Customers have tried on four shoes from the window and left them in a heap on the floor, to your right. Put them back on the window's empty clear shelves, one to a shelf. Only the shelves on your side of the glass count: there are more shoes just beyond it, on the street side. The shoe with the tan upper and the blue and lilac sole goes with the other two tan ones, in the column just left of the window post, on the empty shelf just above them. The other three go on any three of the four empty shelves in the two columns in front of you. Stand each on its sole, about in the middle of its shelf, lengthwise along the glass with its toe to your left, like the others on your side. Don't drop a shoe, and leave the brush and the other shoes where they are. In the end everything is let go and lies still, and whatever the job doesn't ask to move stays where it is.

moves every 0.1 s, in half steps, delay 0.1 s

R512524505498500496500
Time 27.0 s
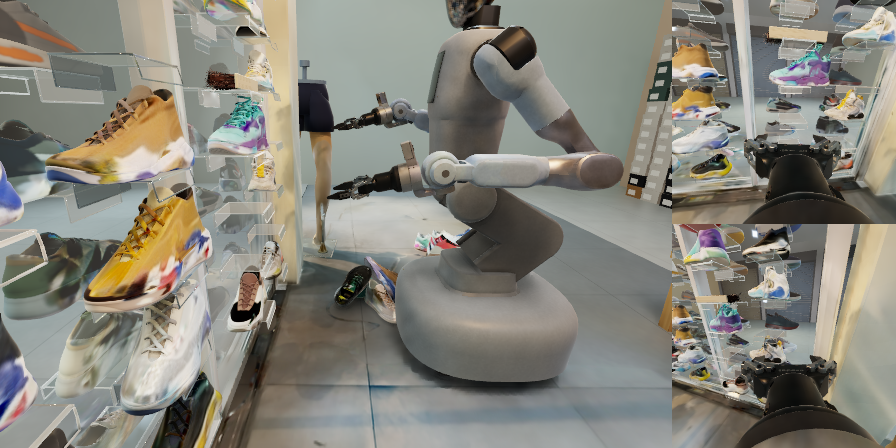C517 R495512618407525474473500596103e651525627 L492549488404523514514498599104e655530468

R525550508497500492500
R537578515495502488500e558452496
R545590517493504486500e562442498
R555610518493502480500
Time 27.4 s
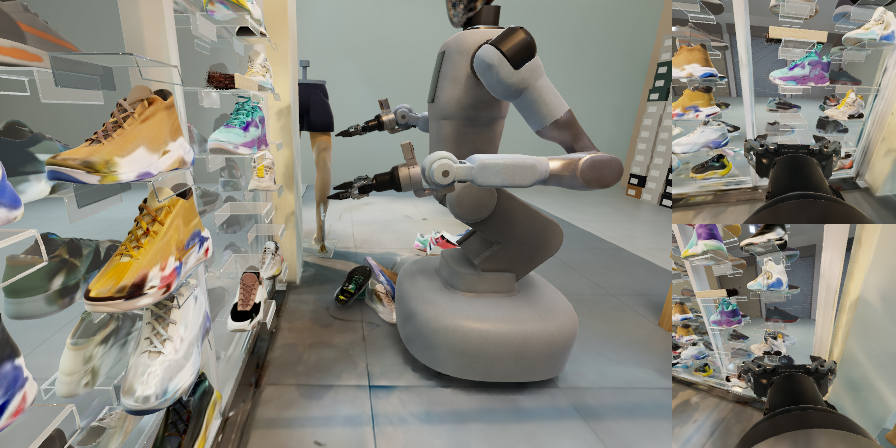C517 R501524620408530474474504596103e659520625 L492549488404523514514498599104e655530468

R560616520493502480500
R562618522493504482500
R564618520491504483500
R565618517491502481500e529468488
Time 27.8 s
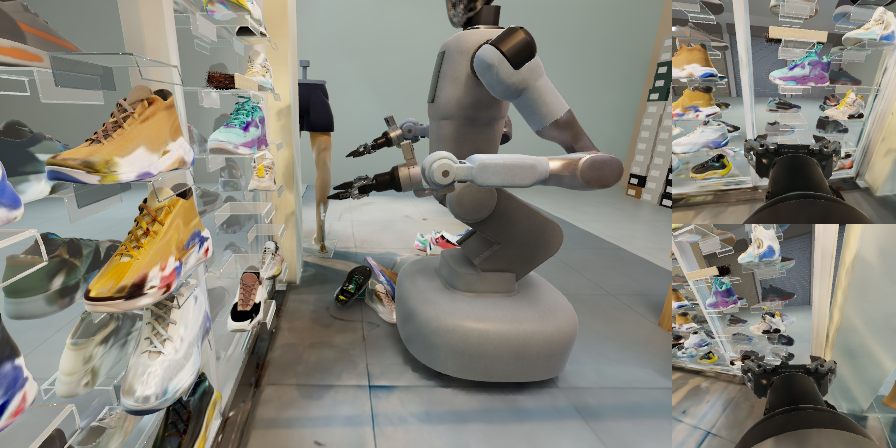C517 R513546624412539473476512596103e667512622 L492549488404523514514498599104e655530468

R566618519493502480500e524472494
R568618519493504480500
R570618519493504480500
R569616517493502480500
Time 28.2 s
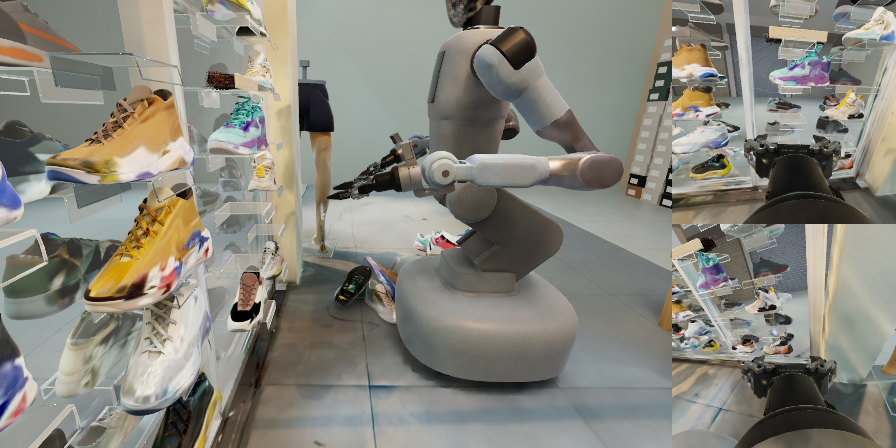C517 R526569627417549472480520596103e671508620 L492549488404523514514498599104e655530468

R569614517491504483500
R571614517491504483500
R573616515493502480500
R573614515493502480500
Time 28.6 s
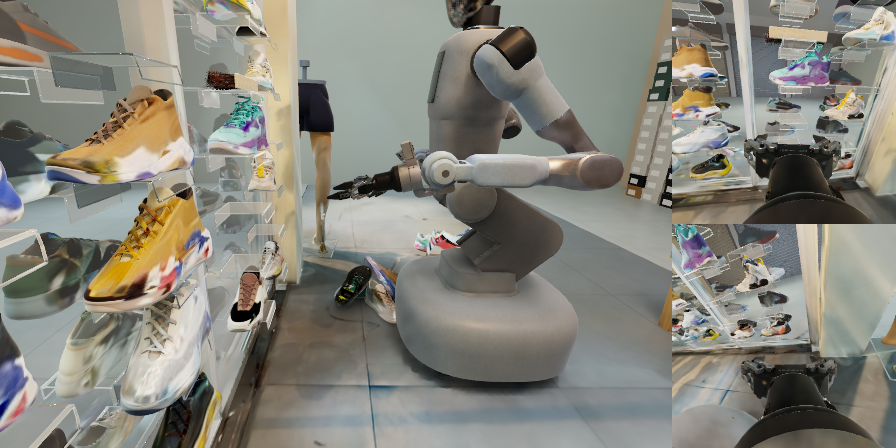C517 R540591630423557471484528595103e672508619 L492549488404523514514498599104e655530468

R571610515493504482500
R573610515493504482500
R573610515493502480500
R575610515493502480500
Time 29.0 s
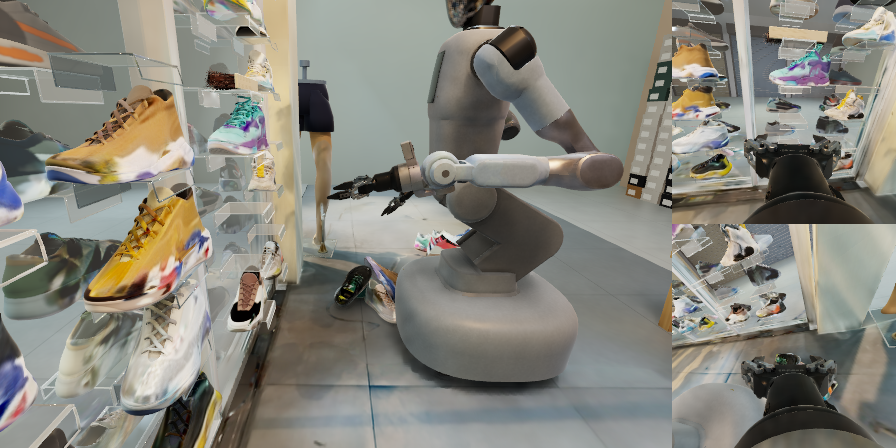C517 R554613633430565469490534593103e670510621 L492549488404523514514498599104e655530468

R573608515493502482500
R577610513491504483500
R575608515493504482500
R569606511493502482500
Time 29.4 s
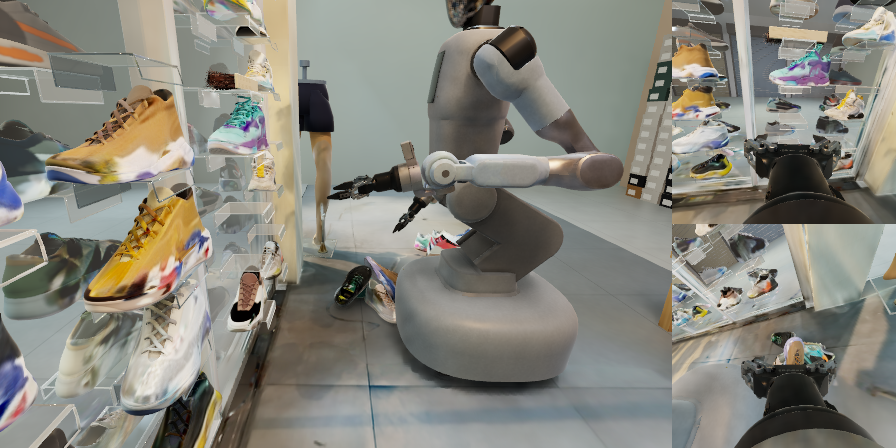C517 R569634635438570466496540591103e664515623 L492549488404523514514498599104e655530468

R563602508493502482500
R532592498495502488500
R507582487497502492500
R485558483
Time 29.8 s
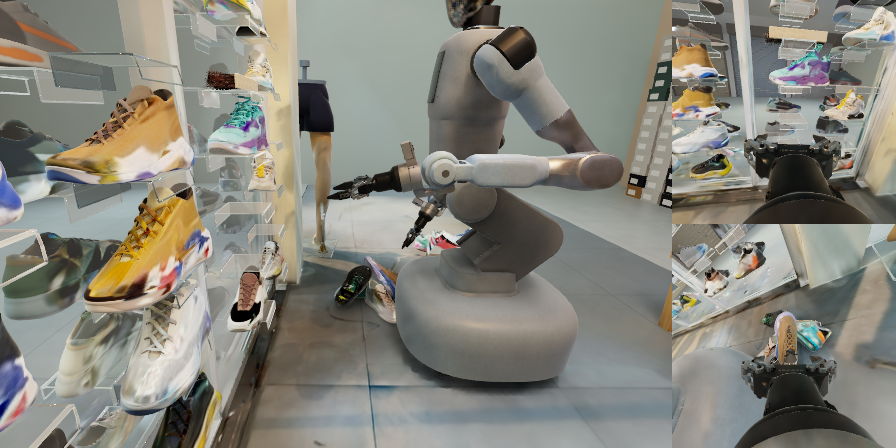C517 R576653635444574464500544590103e657523624 L492549488404523514514498599104e655530468

R481540485
R489518493
R496506496
hold
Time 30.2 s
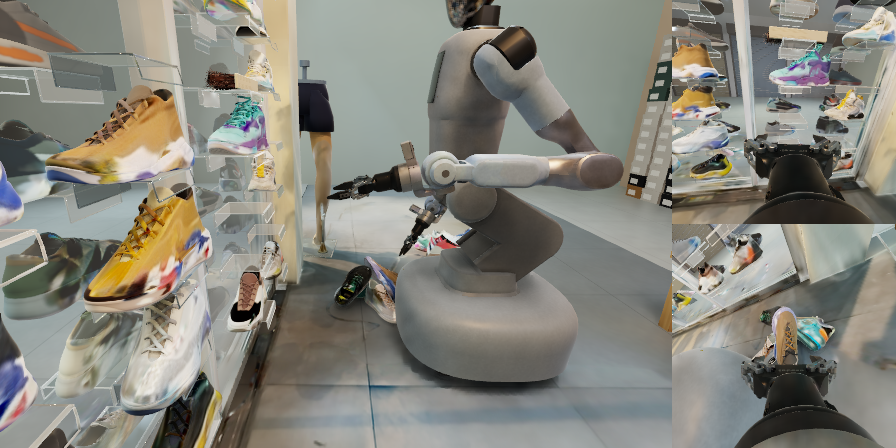C517 R573657633444575464500544590103e652528623 L492549488404523514514498599104e655530468

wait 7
R487516491
R475532484502502502500
R466540478502504504500
R468542478500506502500
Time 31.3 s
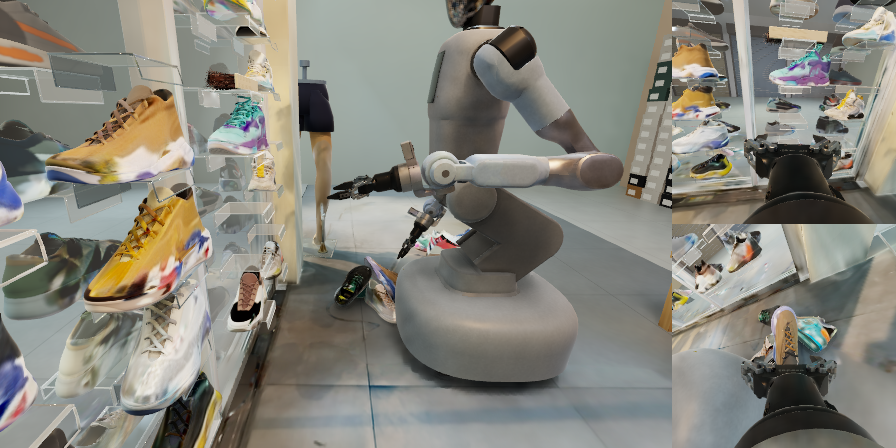C517 R569663630443574466501543590103e648531621 L492549488404523514514498599104e655530468

R468544478500506502500
R466544478
R468544478502504500500
R467542482502504502500
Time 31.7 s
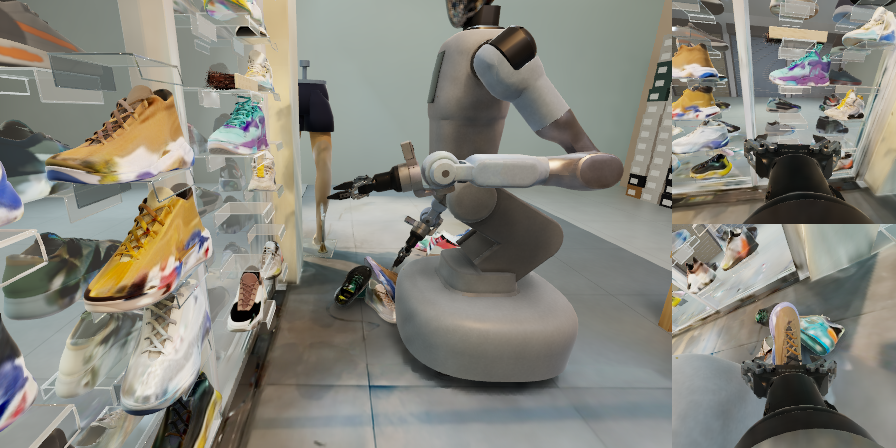C517 R563672626441574468504542591103e639538618 L492549488404523514514498599104e655530468

R471536482
R477534486
R479530489
R481528487
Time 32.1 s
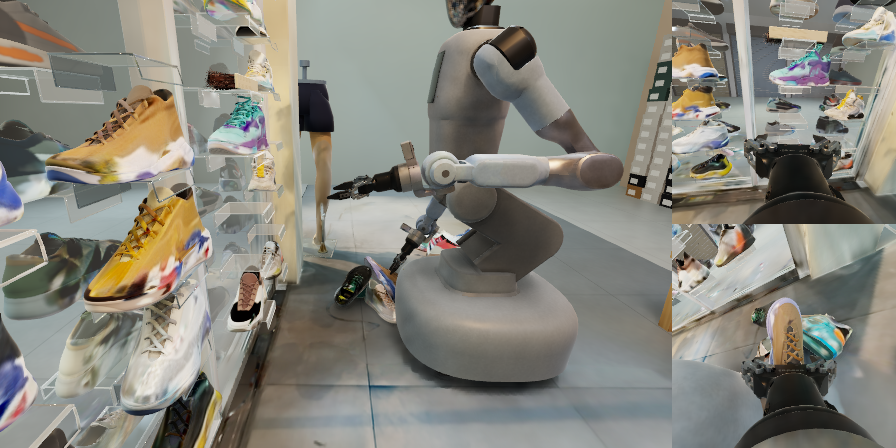C517 R557678623440573469504542591103e630542616 L492549488404523514514498599104e655530468

R483524489
R483524489
R490514495
R498504498
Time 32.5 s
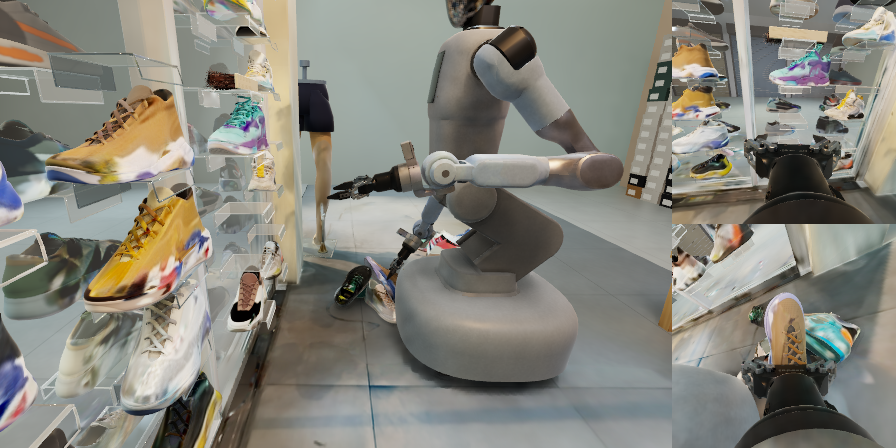C517 R553682621440573469504542591103e623545615 L492549488404523514514498599104e655530468

hold
hold
hold
hold
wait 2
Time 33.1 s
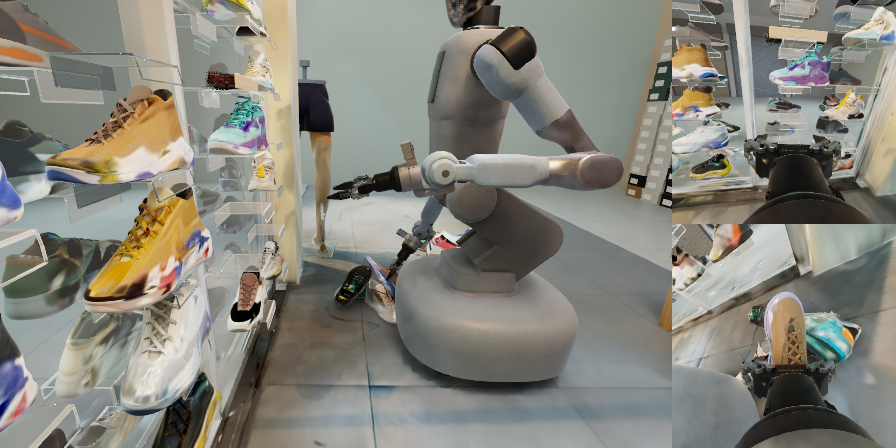C517 R554683621440574469504542591103e622545615 L492549488404523514514498599104e655530468

hold
hold
R500500500502502500460 L500500500500500500470
R500500500502502500460 L500500500500500500470
R500500498500500500460 L500500500500500500478
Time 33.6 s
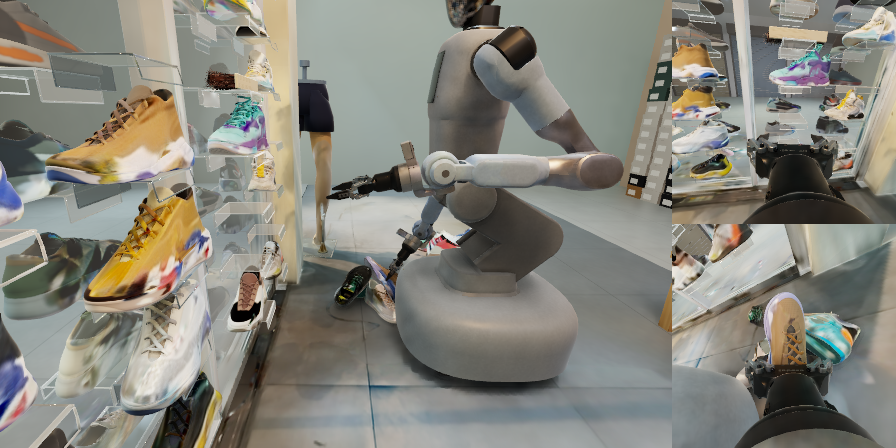C517 R554682621440574470504541591080e623545615 L492549488404523514514498599080e655530468

R498500500500500500460 L500500500500500500493
R498502500500500500460
R498502500500500500460
R500502500500500500460
